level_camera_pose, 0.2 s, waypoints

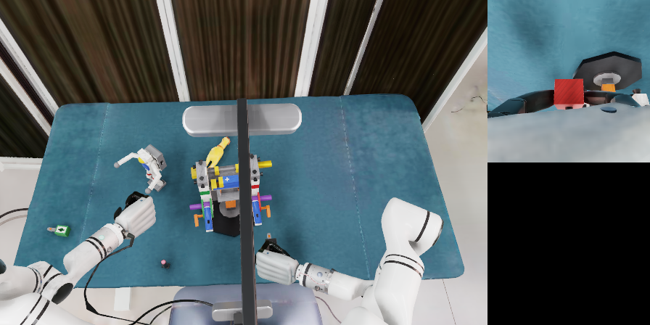R 69 1078 329, -1 80 60, -100 4 -7, 27, tips -9 98 120, -26 120 148, -24 69 86, -40 74 74, -55 78 62. L -313 981 417, -49 63 59, 86 26 44, 39, tips -12 91 125, 3 126 151, 10 72 83, 28 75 80, 45 79 71. Camera 1238, -1 87 49, 100 1 0
R517769332499580560400504493027t500500500i500500500m500500500r500500500l500500500 L422745354451563559586526544039t500500500i500500500m500500500r500500500l500500500

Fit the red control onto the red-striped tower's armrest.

R513769332493575565401500490000 L422745354451563560586525544046t500501499i500499500
